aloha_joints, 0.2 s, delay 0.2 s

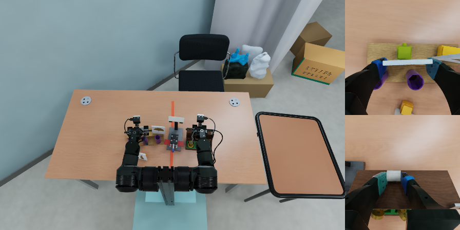R joints 24 11 -10 68 15 -8 -52, 407 -185 123, 59 -3 -81, -6 -100 -1, 20. L joints -19 -15 8 77 -15 10 58, 389 201 131, 57 6 -82, 9 -100 -1, 60. Camera -179 -37 1311, 50 2 -87, 1 -100 -1
[-0.324, -0.255, 0.141, 1.349, -0.258, 0.179, 1.006, 0.64, 0.419, 0.184, -0.170, 1.186, 0.253, -0.144, -0.909, 0.22]

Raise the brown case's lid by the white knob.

[-0.334, -0.233, 0.147, 1.245, -0.257, 0.172, 0.921, 0.21, 0.456, 0.176, -0.171, 1.107, 0.259, -0.128, -0.877, 0.46]
